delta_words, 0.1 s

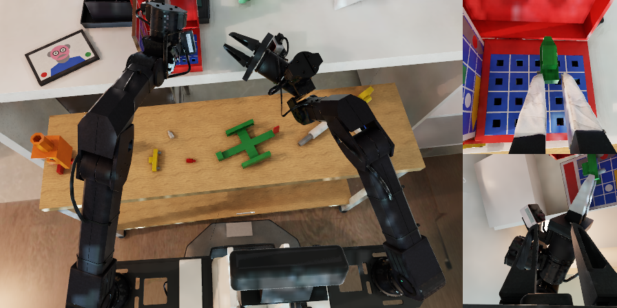R 3 600 532, -85 -24 47, -39 89 -24, 31. L -141 626 571, -3 55 84, 99 -8 9, 15. Camera 705, 0 93 38, 100 0 0

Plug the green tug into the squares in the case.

R open 1 L left 2 down 5 tipaway 1 tipleft 3 close 15
